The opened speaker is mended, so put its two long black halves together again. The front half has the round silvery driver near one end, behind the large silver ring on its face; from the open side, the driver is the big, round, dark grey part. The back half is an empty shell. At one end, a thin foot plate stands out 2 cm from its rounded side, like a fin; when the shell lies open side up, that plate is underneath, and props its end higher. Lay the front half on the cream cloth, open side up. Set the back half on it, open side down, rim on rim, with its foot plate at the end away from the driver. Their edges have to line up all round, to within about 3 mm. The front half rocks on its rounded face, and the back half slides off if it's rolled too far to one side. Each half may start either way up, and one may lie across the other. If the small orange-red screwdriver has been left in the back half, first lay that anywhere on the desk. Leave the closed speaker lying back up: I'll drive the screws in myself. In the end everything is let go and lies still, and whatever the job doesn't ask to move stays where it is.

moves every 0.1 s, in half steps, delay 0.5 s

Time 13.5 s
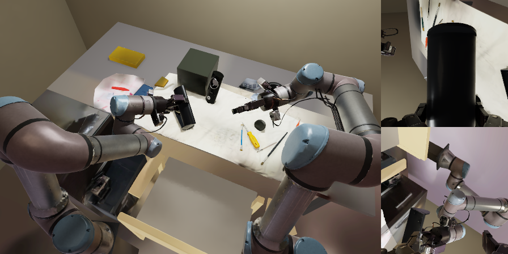C556 R544684388405519474498417444087 L490709418571558541437577500071

L387596571443490570490
L409574556456494554490
L440548535470496537490
L463528520481498521490
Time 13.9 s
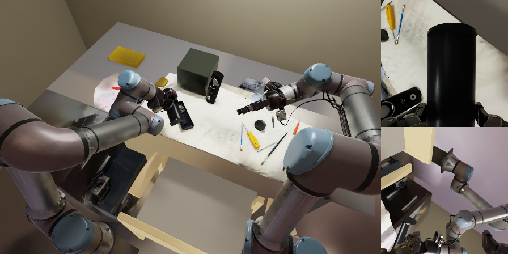C556 R547683388406523475495418443087 L473726432536590526414542473071

L479514511489500512490
L490506506496500506490
L494502502
L496502502
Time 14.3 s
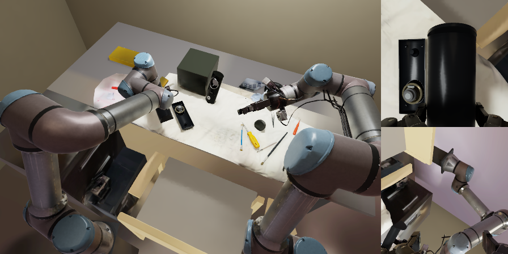C556 R547683387406523475495418443087 L460738440508600505408509463071

hold
hold
hold
hold
